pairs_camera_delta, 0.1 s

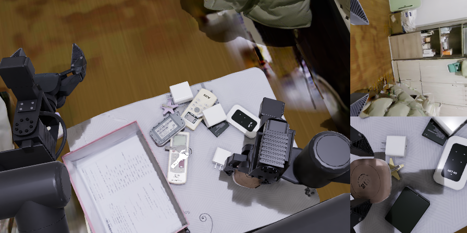R 181 148 837, -2 38 93, 96 26 -8, 71. L -269 -156 722, -10 -82 57, 99 -10 3, 108. Camera 905, 0 -30 -95

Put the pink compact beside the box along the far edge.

R: position x=+5 y=-39 z=+12 rotation rx=+0.7 ry=+0.2 rz=+0.3 grip=-18 | L: position x=+23 y=+6 z=+16 rotation rx=-3.8 ry=-0.9 rz=+6.6 grip=-16
